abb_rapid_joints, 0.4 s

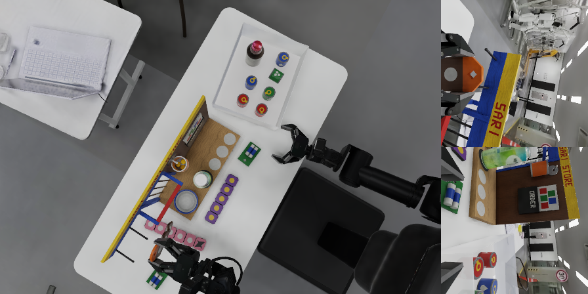R joints 25 -2 2 -92 -6 -17 10, 413 -203 74, 98 17 -12, 16 -98 -8, 107. L joints -68 63 -104 -110 84 -31 57, 578 281 281, 97 14 -21, 18 -97 18, 50. Camera 523 4 1151, 4 -8 -100, -88 -48 0
T_ROB_R: MoveAbsJ [25.0,-2.1,1.7,-91.8,-6.0,-17.3,10.4], vmax, fine, tool0;
T_ROB_R: g_MoveTo 106.6;
T_ROB_L: MoveAbsJ [-68.3,62.6,-104.0,-110.3,84.5,-30.9,56.7], vmax, fine, tool0;
T_ROB_L: g_MoveTo 49.9;

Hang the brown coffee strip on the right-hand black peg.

T_ROB_L: MoveAbsJ [-67.2,59.3,-107.4,-99.1,73.5,-31.7,45.8], vmax, fine, tool0;
T_ROB_L: g_MoveTo 28.6;
